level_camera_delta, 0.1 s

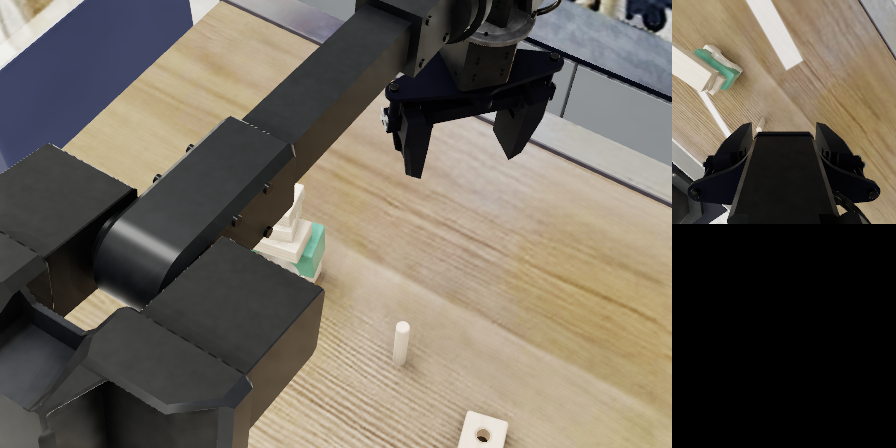R 73 416 358, -5 100 1, 96 4 29, 56. Camera 584, 0 81 58, 100 0 0

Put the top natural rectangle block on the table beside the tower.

R477510500500461498500
